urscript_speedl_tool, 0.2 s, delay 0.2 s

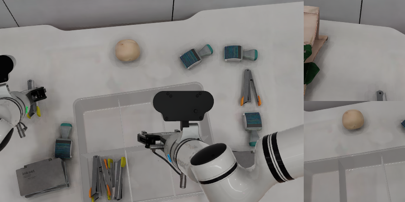R 19 823 203, -22 89 39, 98 19 9, 63. L -278 890 320, -7 86 50, 97 -7 24, 18. Camera 939, 0 95 32, 100 0 0

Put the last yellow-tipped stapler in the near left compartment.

speedl(in_tool([0.078, 0.241, 0.022, -0.25, -0.04, 0.03]), a=5) # right
rq_move(0) # right
speedl(in_tool([-0.131, 0.041, -0.130, 0.42, -0.41, -1.71]), a=5) # left
rq_move(248) # left
